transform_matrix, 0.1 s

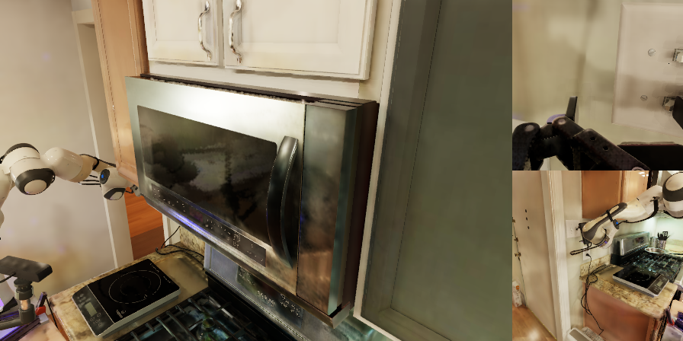R 790 -146 355, 95 -9 -31, 32 0 95, 88. Camera -126 -1543 1008, 70 62 -35, 67 -74 0
matrix: 0.084 0.315 0.945 0.790 0.996 -0.002 -0.088 -0.146 -0.026 0.949 -0.314 0.355; gripper: 0.088

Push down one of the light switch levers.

matrix: 0.077 0.388 0.918 0.757 0.997 -0.030 -0.071 -0.133 0.000 0.921 -0.390 0.335
